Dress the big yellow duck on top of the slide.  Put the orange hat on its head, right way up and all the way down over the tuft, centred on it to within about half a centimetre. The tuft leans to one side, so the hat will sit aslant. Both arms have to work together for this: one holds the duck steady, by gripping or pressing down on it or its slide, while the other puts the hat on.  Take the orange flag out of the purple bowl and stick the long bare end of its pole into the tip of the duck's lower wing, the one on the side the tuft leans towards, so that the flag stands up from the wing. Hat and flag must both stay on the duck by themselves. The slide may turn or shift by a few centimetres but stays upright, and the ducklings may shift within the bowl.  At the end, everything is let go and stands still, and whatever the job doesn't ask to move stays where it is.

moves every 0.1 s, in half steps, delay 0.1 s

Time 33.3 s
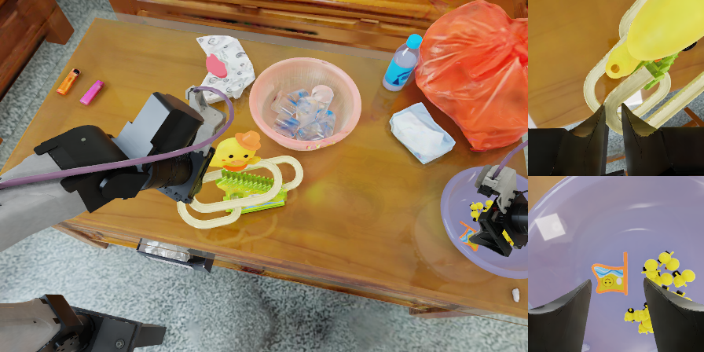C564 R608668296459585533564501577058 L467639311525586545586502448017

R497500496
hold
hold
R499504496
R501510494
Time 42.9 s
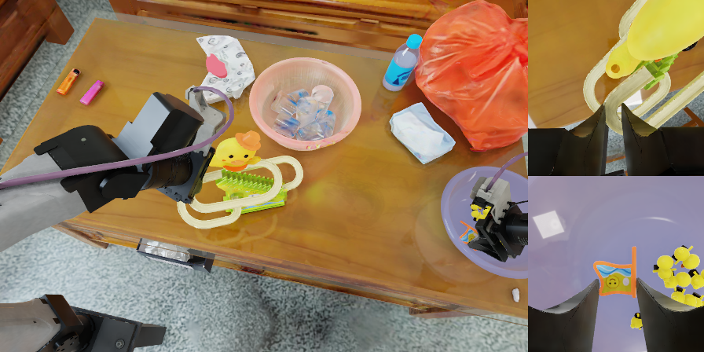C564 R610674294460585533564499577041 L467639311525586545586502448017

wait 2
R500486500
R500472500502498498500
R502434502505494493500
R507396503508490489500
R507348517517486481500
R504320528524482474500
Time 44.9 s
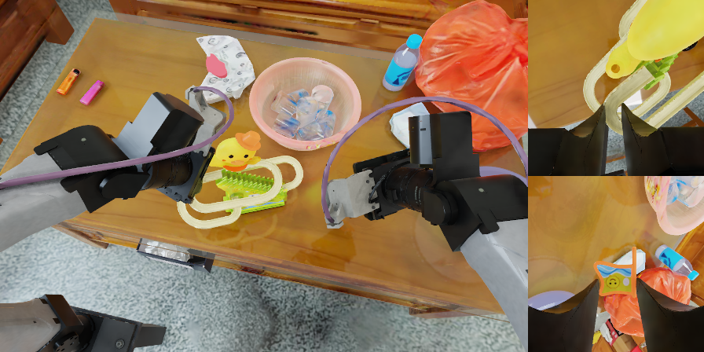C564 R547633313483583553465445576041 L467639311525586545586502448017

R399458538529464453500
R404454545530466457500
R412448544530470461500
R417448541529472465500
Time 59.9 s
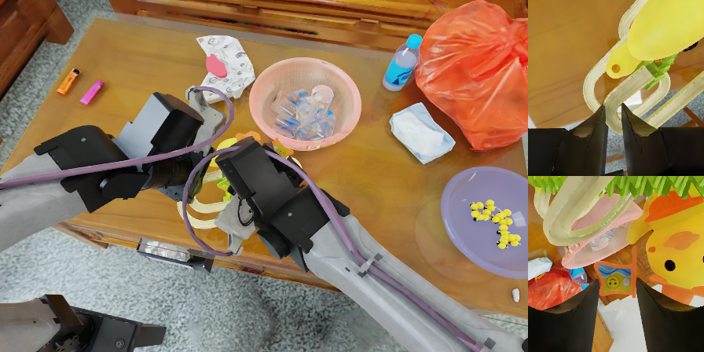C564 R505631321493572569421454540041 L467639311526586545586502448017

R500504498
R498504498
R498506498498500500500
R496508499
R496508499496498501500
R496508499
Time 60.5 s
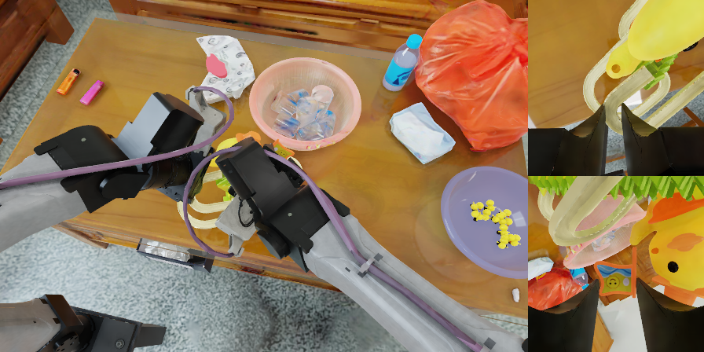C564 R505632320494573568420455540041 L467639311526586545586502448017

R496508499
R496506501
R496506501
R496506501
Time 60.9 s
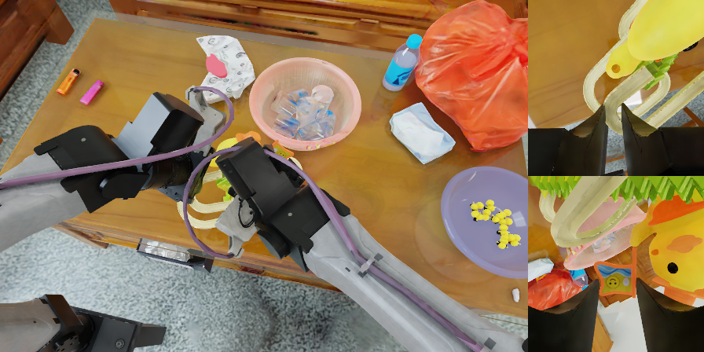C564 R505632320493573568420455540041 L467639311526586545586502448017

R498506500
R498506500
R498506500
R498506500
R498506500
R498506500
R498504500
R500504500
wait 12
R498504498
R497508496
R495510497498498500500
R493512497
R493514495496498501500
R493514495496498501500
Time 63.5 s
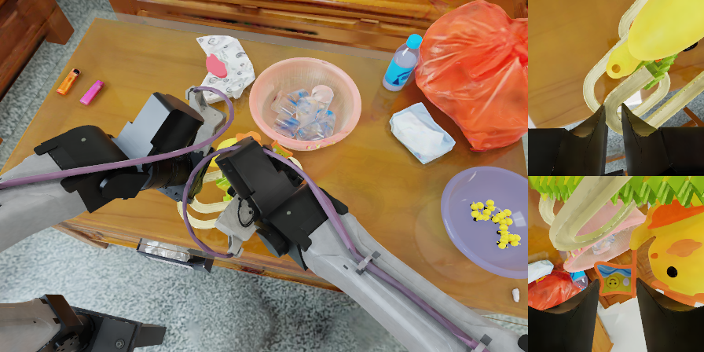C564 R504633320492574567420455540041 L467639311526586545586501448017

R495510495496498503500
R495510495
R495510495496498501500
R497510492
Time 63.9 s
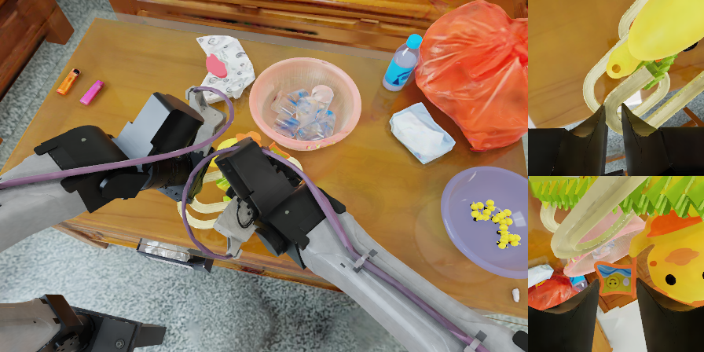C564 R503634320491575566420455540041 L467639311526586545586501448017

R497512492
R496514490496498499500
R494516491494496499500
R494516489494496499500
R494516489494496499500
R494516491494496499500
R494516491494496499500
R494516489494496499500
R494516489494496499500
R494516489494496499500
R494516489494496499500
R494516489494496499500
R494516491494496499500
R495514493
R500500500500500500500
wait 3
R504502499500500500514
R506500501500500500512 L498498500
R507498503500500500508
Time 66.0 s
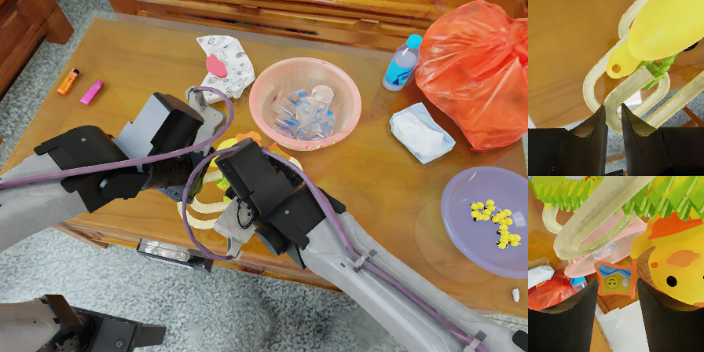C564 R503635319490576564420456540053 L467639311526586545586501448017

R509494503
R510486498
R511478492506504497500
R514468486506504499500 L498498500500500502524
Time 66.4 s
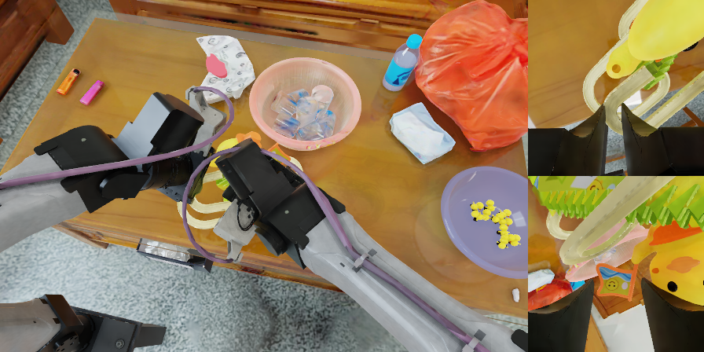C564 R503636318490578562419457540053 L467639311526586545586501448017

R517456481508504501500 L498498500500500502524
R520442471511504502500 L498496502502500502516
R522426460513504504500 L501484506506500499500
R519420456515504508500 L501480508508502497500
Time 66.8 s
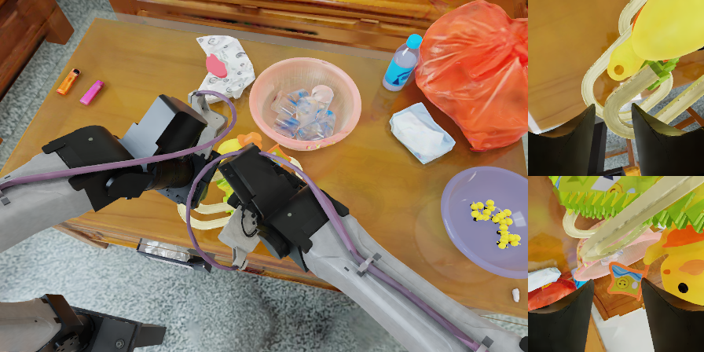C564 R505636314492580559417461541053 L467641310524587542586501449040

R522422458515506508500 L501480508508502497500
R521436468515508506500 L501470508508502499500
R519446477513508504500 L501460508508502499500
R516456487513508504500 L499442506508502499500
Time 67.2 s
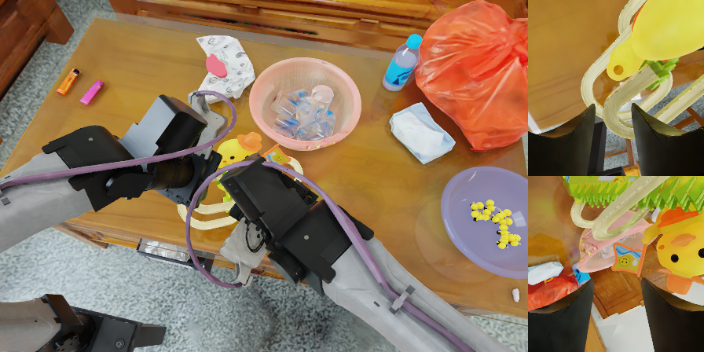C564 R506630308490579560418459540053 L466642309523588541586501449040

R515460494512508502500 L504424510511502494500
R514460498515508504500 L501410506515502492500
R512460498515508504500 L496402501517502489500
R512460498515506504500 L493402495519502489500
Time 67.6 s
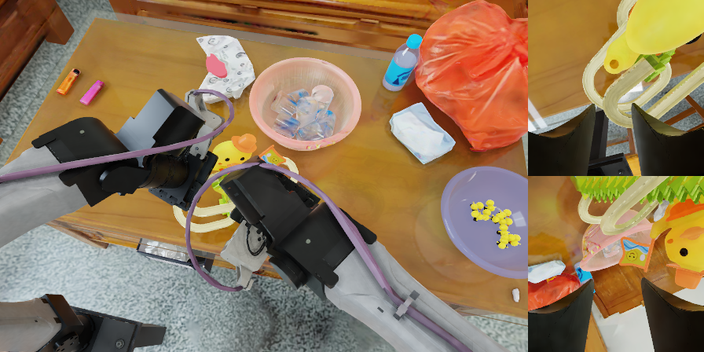C564 R507630307491580560418460541053 L464637307520591537586503449040

R510458500515506504500 L493398495520502487500
R510458500515506504500 L498408500520500487500
R510458500515506504500 L499420506520500487500
R510458500515506504500 L502434512518500487500
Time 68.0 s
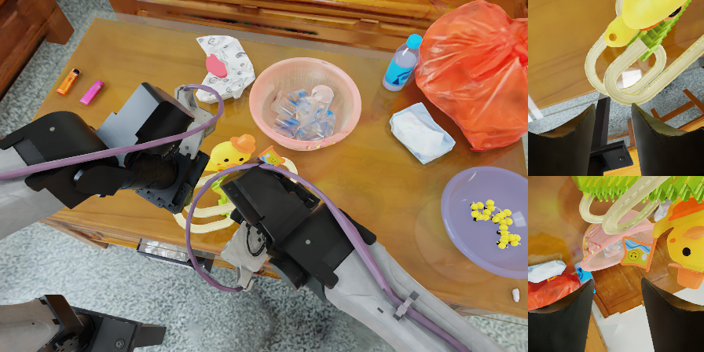C564 R507630307491580560418460541053 L462631304521590538585502448040

R510458500515506504500 L502438514519500489500
R508464501513506504500 L502440516519500489500
R506478501509504503500 L502440516519500489500
R502492502 L502442516519500489500
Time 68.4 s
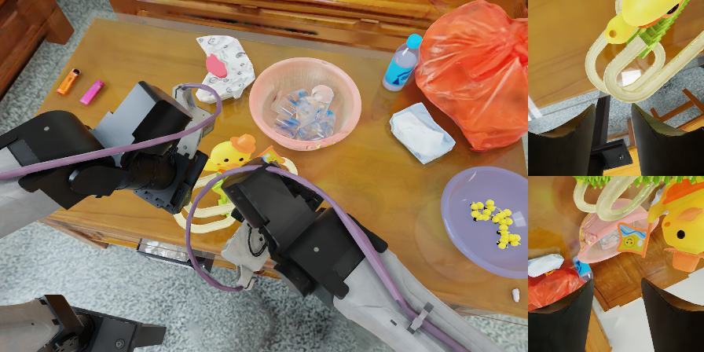C564 R508625307491576564419457540053 L462631304521590538585502448040

L504442515519500489500
L504442515519500489500
L504442515519500489500
L504442515519500489500
L504442515519500489500
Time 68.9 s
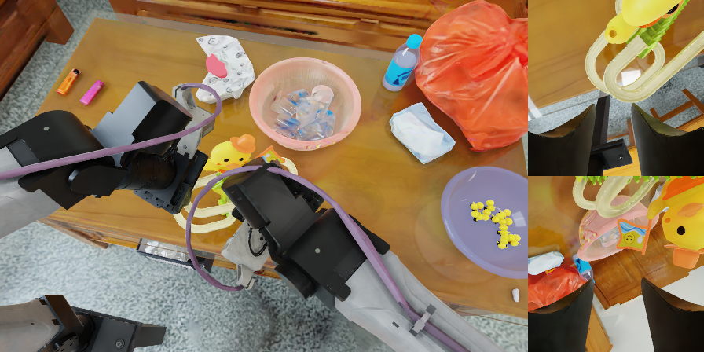C564 R508625307491576565419457540053 L463630304521590539586502448040

L502452512517500489500
L499470508511500494500
L497490507506500499500
L499496508
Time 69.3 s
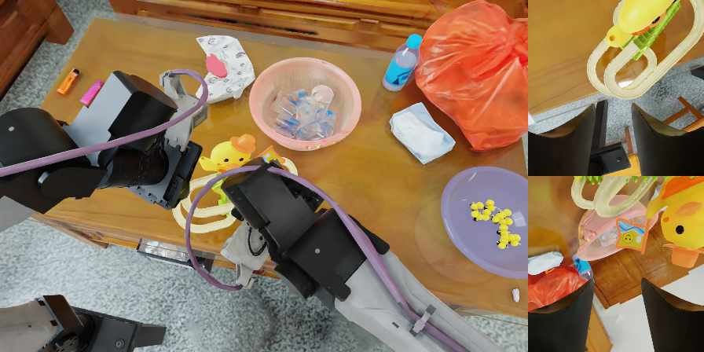C564 R508625307491575565419456540053 L463624304526586543586500448040

L499498508
L499498508
L499498508
L499498508
L499498508
L499498508
L499498506
L499498504
hold
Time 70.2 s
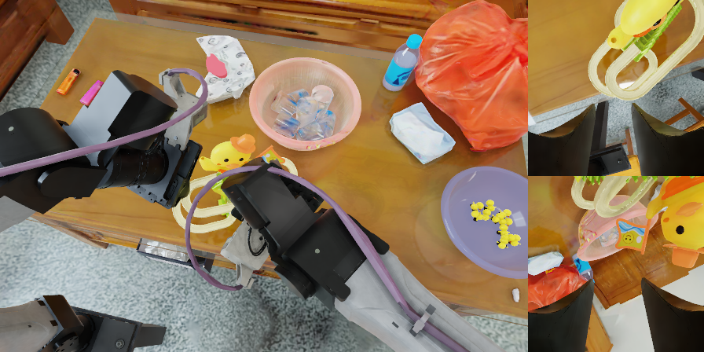C564 R508625307491576565419456540053 L463624305526586544586501449040

hold
hold
hold
hold
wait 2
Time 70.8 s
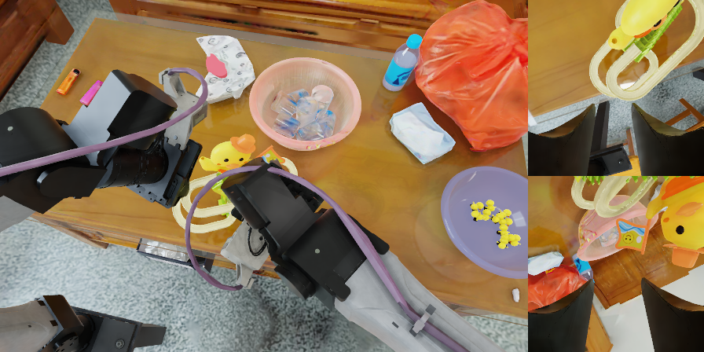C564 R508625307491576565419456540053 L463624305526586544586501448040

hold
hold
hold
hold
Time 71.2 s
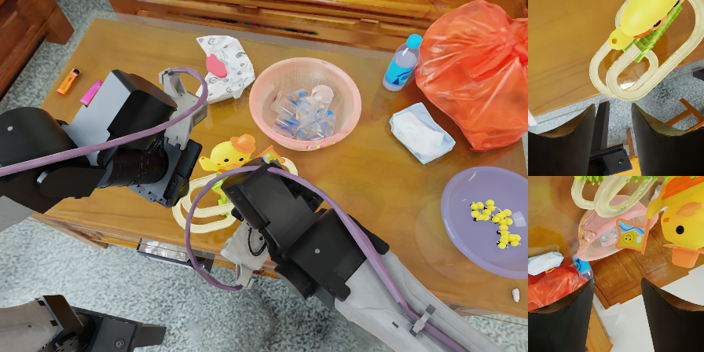C564 R508625307491576565419456540053 L463624305526586544586501448040

hold
hold
hold
hold
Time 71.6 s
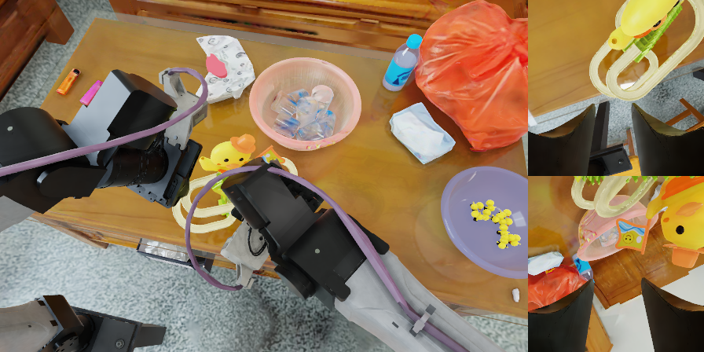C564 R508625307491576565419456540053 L463624305526586544586501448040

hold
hold
hold
hold
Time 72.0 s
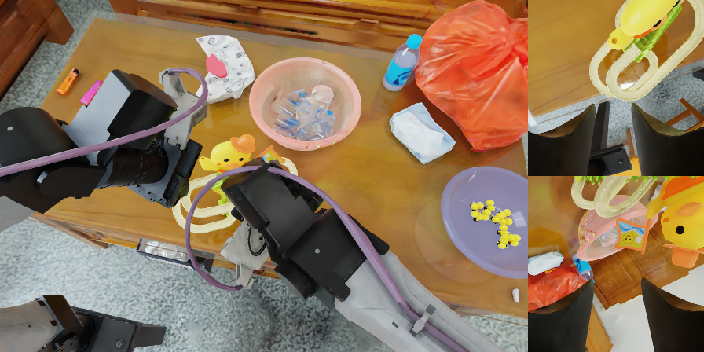C564 R508625307491576565419456540053 L463624305526586544586501448040

done
